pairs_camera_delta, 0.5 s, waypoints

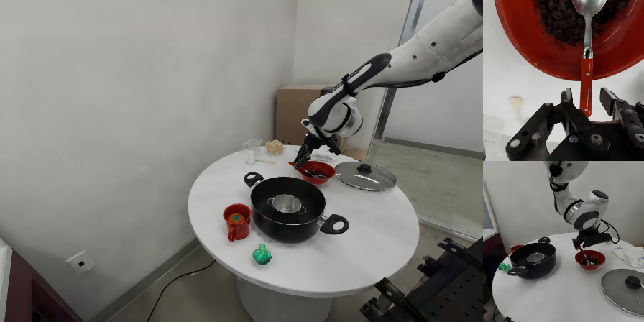R 251 18 835, -38 76 52, -23 47 -85, 40. Camera 501, -7 -88 -47

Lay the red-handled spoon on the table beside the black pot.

position x=+0 y=+0 z=-1 rotation rx=-0.3 ry=+0.2 rz=+0.1 grip=-40
